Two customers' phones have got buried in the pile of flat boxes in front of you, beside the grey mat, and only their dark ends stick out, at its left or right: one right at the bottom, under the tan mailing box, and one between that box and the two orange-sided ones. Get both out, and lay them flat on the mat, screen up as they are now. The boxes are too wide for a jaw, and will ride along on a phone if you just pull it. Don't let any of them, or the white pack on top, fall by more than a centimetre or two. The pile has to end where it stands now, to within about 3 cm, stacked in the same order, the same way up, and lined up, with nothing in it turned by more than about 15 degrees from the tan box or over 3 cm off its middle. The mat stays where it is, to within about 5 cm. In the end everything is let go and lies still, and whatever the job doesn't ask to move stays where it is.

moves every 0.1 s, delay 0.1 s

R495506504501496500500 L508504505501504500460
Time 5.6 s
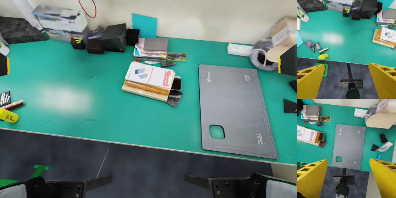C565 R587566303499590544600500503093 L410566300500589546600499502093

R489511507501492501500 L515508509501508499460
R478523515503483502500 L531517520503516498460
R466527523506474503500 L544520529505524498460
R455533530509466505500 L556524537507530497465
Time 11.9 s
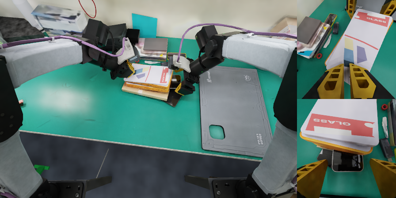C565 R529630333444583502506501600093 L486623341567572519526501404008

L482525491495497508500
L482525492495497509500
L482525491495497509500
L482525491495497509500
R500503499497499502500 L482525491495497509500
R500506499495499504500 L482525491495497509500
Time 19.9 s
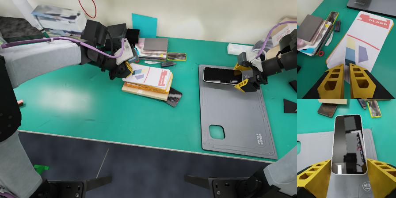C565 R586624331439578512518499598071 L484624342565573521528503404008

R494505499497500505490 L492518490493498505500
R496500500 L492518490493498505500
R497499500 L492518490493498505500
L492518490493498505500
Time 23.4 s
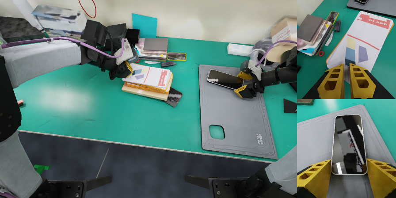C565 R596637333441577524539501592071 L484624342565573521528503404008

L492518490493498505500
R499500499499500500522 L493518490493498505500
R499500499499500500522 L492518490493498505500
R499500499500500500520 L492518490493498505500
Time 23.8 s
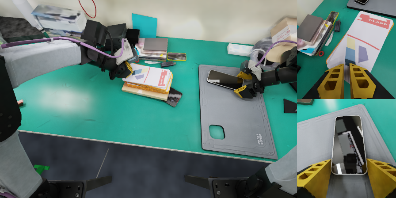C565 R596637333441577524539501592091 L484624342565573521528503404008

L492518490493498505500
L492518490493498505500
L492518490493498505500
R501490500 L492518490493498505500
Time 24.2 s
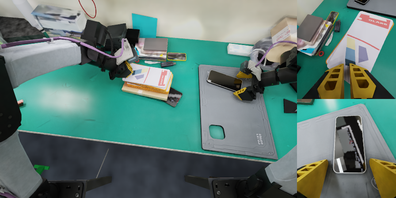C565 R596637333441577524539501592092 L484624342565573521528503404008

R502481500 L493518490493498505500
R493465494500501500500 L493518489493499505500
R484450489 L492518490493498505500
R464453481501506499500 L492518490493498505500
R445466472501510500500 L492518490493498505500
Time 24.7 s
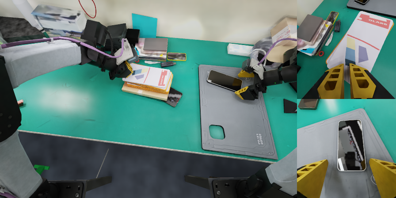C565 R594629330442577526542501591092 L484624342565573521528503404008

R430486469500512500500 L493518489493498505500
R433496479503514499500 L492518490493498505500
R440498488506516497500 L492518490493498505500
R445497493508517496500 L492518490493498505500
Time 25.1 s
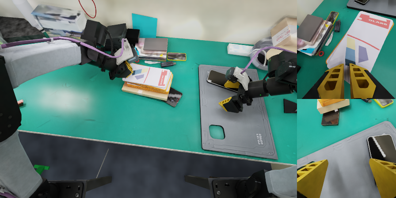C565 R568629313442578524549509587092 L484624342565573521528503404008

R445495498509520496500 L492518490493498505500
R444495501509522496500 L492518490493498505500
R447495517509521497500 L492518490493498505500
R451495533510520498500 L492518490493498505500
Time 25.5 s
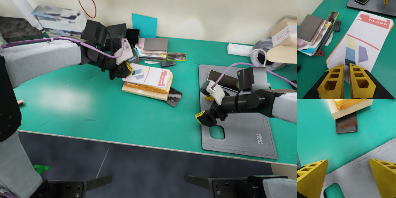C565 R546632303448581528557509582092 L484624342565573521528503404008

R466494546511518499500 L492518490493498505500
R477496547510515499500 L492518490493498505500
R490490542510512499500 L493518489493498505500
R494482537512508500500 L493518490493498505500
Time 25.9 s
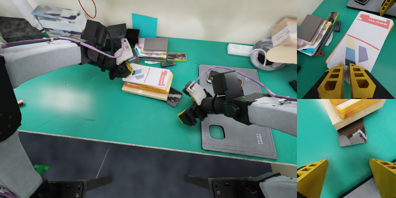C565 R537636308453582533566508575092 L484624342565573521528503404008

R496481530512505500500 L492518490493498505500
R496483525511503500500 L492518490493498505500
R496483524511502499500 L492518490493498505500
R496484523510502499500 L492518490493498505500
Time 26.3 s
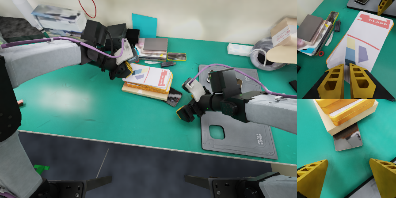C565 R537635310454581536568506573092 L484624342565573521528503404008

R496486520509502500500 L492518490493498505500
R498491513506501500500 L492518490493498505500
R500496506503501500500 L492518490493498505500
R500498502 L492518490493498505500
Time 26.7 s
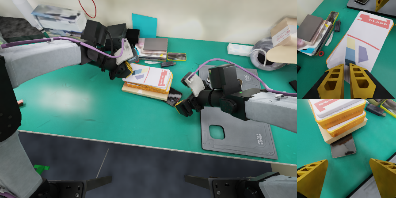C565 R536632315455578543570501572092 L484624342565573521528503404008

L492518490493498505500
L492518490493498505500
L492518490493498505500
R493502501500495500500 L492518490493498505500
R488504504500491500500 L493518489493498505500
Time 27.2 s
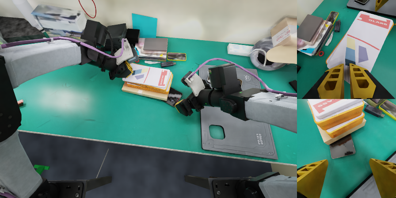C565 R536632316455578543570500572092 L484624342565573521528503404008

R482507505500486500500 L493518490493498505500
R479510503499482500500 L492518490493498505500
R483508499499484501500 L492518490493498505500
R485509496499485501500 L492518490493498505500
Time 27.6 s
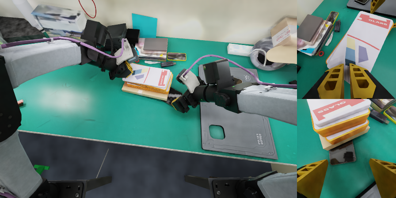C565 R531633320451578540562499578092 L484624342565573521528503404008

R488511493498487501500 L492518490493498505500
R489510493498489500500 L492518490493498505500
R491511493498491501500 L492518490493498505500
R492510493498493501500 L492518490493498505500
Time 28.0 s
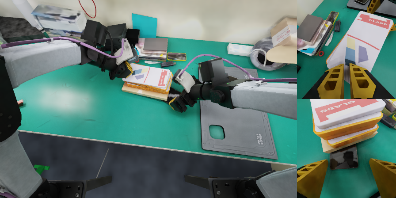C565 R529635320449578536557499582092 L484624342565573521528503404008

R493511494498494501500 L492518490493498505500
R493510495499495501500 L492518490493498505500
R493510496500495501500 L492518490493498505500
R494509497500495502500 L492518489493498505500
